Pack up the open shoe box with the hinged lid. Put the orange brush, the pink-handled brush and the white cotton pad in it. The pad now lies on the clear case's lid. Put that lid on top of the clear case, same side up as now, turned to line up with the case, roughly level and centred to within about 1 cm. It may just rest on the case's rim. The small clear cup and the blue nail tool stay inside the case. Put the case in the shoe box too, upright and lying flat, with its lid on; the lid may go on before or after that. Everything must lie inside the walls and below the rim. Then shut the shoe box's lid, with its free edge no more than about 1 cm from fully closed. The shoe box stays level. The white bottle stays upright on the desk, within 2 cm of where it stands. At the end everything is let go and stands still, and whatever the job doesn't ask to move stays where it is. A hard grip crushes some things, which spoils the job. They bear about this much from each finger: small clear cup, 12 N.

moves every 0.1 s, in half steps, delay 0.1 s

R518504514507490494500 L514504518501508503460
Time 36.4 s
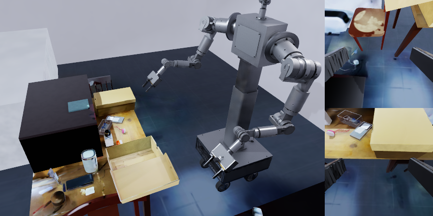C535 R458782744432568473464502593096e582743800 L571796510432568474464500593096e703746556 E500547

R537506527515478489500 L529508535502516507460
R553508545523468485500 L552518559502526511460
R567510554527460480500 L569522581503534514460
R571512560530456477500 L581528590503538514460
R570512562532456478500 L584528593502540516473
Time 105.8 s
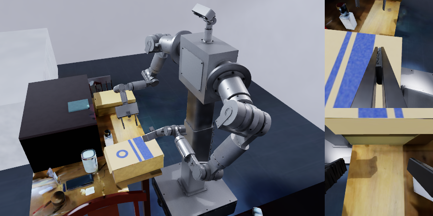C535 R438791615521583449408500461094e480742707 L474779575460567563584500554000e547738458 E500547

hold
hold
hold
hold
hold
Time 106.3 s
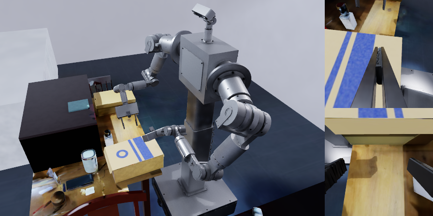C535 R438791615521583449408500461094e480742707 L474779575460567563584500554000e547738458 E500547

done
